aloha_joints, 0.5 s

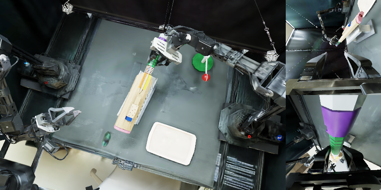R joints -29 11 5 35 52 43, 142 12 184, -21 55 -81, -2 -83 -56, 30. L joints -79 7 39 71 108 -49, -157 240 248, 60 -80 1, 0 -1 -100, 62. Camera -204 -40 936, 24 7 -97, 26 -97 0
[-1.387, 0.115, 0.679, 1.231, 1.893, -0.856, 0.99, -0.503, 0.199, 0.086, 0.604, 0.910, 0.755, 0.49]

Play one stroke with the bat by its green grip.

[-1.387, 0.115, 0.679, 1.231, 1.893, -0.856, 1.00, -0.541, 0.079, 0.307, 1.013, 0.680, 0.234, 0.00]
